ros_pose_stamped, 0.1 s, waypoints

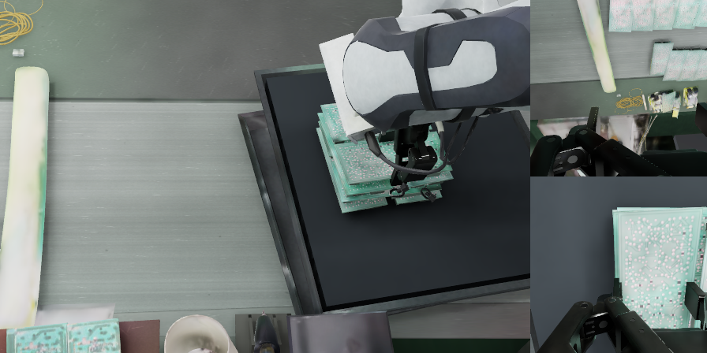R 504 -213 148, -1 0 -100, 99 15 -1, 58. L 350 360 411, 50 0 -87, 1 100 1, 88. Camera -4 18 852, 56 -7 -82, -4 -100 6
right_pose: {position: {x: 0.5037, y: -0.2126, z: 0.1481}, orientation: {x: -0.653, y: -0.758, z: 0.004, w: 0.001}}
right_gripper: {position: 0.0576}
left_pose: {position: {x: 0.3504, y: 0.3597, z: 0.4112}, orientation: {x: 0.008, y: 0.966, z: 0.004, w: 0.258}}
left_gripper: {position: 0.0877}

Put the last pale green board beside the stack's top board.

right_pose: {position: {x: 0.5044, y: -0.2125, z: 0.1439}, orientation: {x: -0.652, y: -0.758, z: 0.001, w: 0.000}}
right_gripper: {position: 0.0701}
left_gripper: {position: 0.0878}
